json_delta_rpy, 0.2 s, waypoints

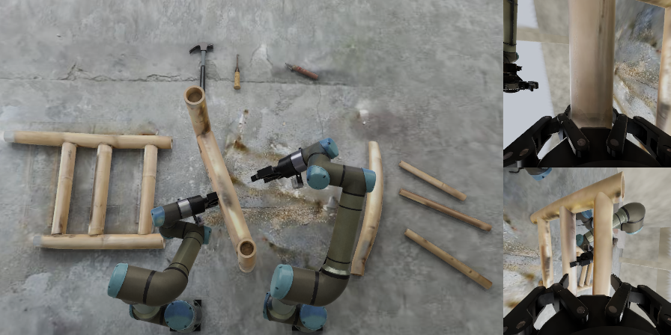R 482 -41 547, -20 79 -58, -21 54 81, 88. L 477 77 340, 35 -92 -20, -5 20 -98, 77. Camera 2 3 2158, 31 -1 -95, 0 -100 1

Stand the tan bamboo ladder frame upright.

{"right": {"position": {"x": 14.8, "y": 44.0, "z": 13.1}, "rotation": {"roll": 6.6, "pitch": 4.8, "yaw": 3.2}}, "left": {"position": {"x": 0.0, "y": -0.1, "z": 0.0}, "rotation": {"roll": 0.0, "pitch": 0.1, "yaw": 0.0}, "grip": 0.41}}
